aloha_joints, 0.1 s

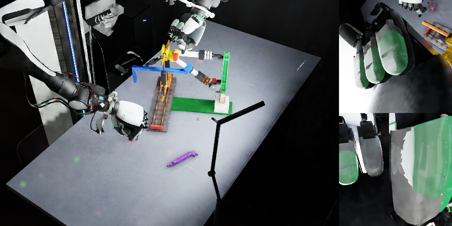R joints -48 -50 49 18 27 -82, 367 -172 40, -20 42 -89, -89 -45 -1, 29, tips 33 99 73, 35 45 78, 22 75 8, 38 73 -4, 53 71 -16. L joints -15 -67 80 146 -76 115, 467 -2 369, 56 -81 17, -20 -33 -92, 28, tips 27 -100 79, 26 -46 81, 19 -74 16, 36 -73 4, 52 -73 -7. Camera 999 -866 1044, -40 59 -70, 83 56 0
[-0.263, -1.176, 1.391, 2.548, -1.329, 1.999, 0.30, 0.027, -0.100, 0.079, 0.026, -0.046, 0.081, 0.019, -0.074, 0.016, 0.036, -0.073, 0.004, 0.052, -0.073, -0.007, -0.836, -0.881, 0.858, 0.317, 0.471, -1.434, 0.31, 0.033, 0.099, 0.073, 0.035, 0.045, 0.078, 0.022, 0.075, 0.008, 0.038, 0.073, -0.004, 0.053, 0.071, -0.016]

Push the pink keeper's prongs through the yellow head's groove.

[-0.263, -1.176, 1.391, 2.548, -1.329, 1.999, 0.36, 0.027, -0.099, 0.079, 0.026, -0.047, 0.080, 0.019, -0.074, 0.016, 0.036, -0.073, 0.004, 0.052, -0.073, -0.007, -0.858, -0.880, 0.832, 0.486, 0.529, -1.495, 0.37, 0.033, 0.099, 0.073, 0.035, 0.046, 0.077, 0.022, 0.075, 0.008, 0.038, 0.073, -0.004, 0.053, 0.071, -0.016]
